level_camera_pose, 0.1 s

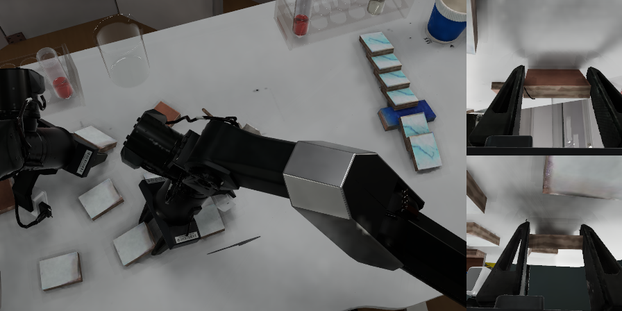R -121 722 223, -48 84 -25, 46 1 -89, 43. L -234 717 366, 26 85 45, -86 -1 50, 55. Camera 741, 0 90 44, 100 0 0
R470681306452584475546501411043 L442679341526585545414499550055

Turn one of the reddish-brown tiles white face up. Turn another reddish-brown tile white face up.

R470682306452584475547500412040 L441681340526586543414500550051
